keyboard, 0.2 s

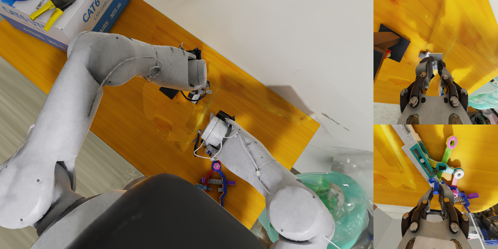R 93 979 155, -3 100 2, 85 3 -52, 13. L 52 952 397, 18 96 22, 98 -18 -2, 8. Camera 1039, 0 97 25, 100 0 0

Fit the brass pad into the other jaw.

R> d1 s1 q25 x4 L> x8
